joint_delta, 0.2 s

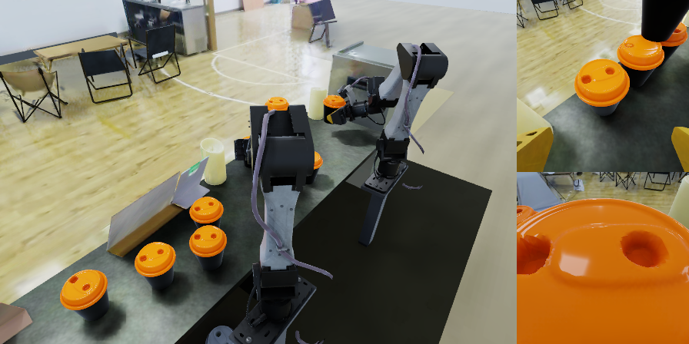R joints -50 81 24 14 -52 -34, 290 -448 96, 89 17 -41, 17 -99 -4, 71. L joints -47 94 46 21 -3 -2, 323 -20 136, 65 -60 -46, -68 -73 -1, 93. Camera -196 606 663, 51 -61 -61, -77 -64 0

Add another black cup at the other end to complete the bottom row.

R551547578441473441497 L500345424425489490501
